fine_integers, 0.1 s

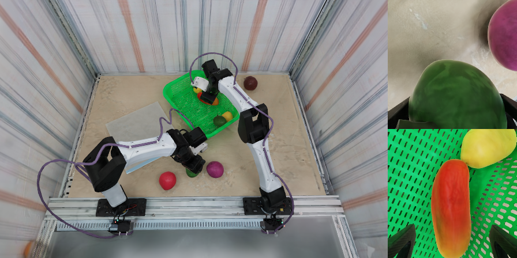R 531 -75 79, 37 13 -92, 85 -45 28, 67. L 160 5 62, -4 -24 -97, -59 -77 22, 74. Camera -165 3 956, 49 0 -87, -1 -100 0
53099,-7522,7901,25256,15998,5941,6701,15971,540,6181,27461,-9108,503,7395

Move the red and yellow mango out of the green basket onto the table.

54808,-6466,4630,25219,15934,6397,6670,16196,223,4409,27518,-9130,280,6949
